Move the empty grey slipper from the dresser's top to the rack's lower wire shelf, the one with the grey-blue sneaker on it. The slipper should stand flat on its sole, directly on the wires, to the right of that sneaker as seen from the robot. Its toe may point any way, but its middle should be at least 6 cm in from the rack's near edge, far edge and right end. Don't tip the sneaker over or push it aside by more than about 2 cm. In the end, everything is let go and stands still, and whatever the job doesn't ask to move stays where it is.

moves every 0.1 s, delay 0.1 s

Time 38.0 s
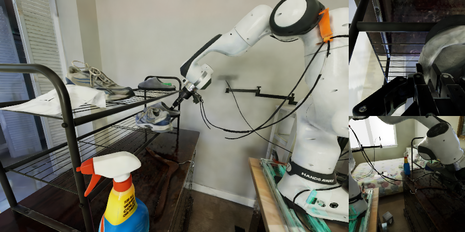C516 R497553471440578518472501404017e596451377

R493506502
R495503502
R496502501
R496501501
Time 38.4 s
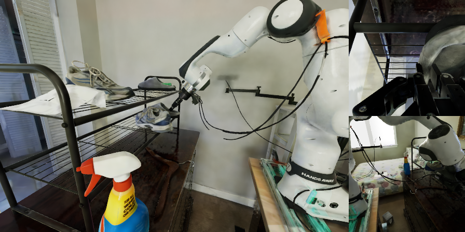C516 R496554471440578518472501404017e595452377

R497501501
R498502501
hold
hold
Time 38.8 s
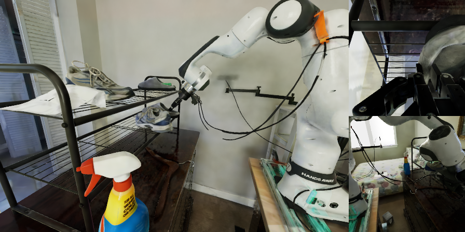C516 R495555471439577518472500404017e594453378

hold
hold
hold
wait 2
R501498499500500500540
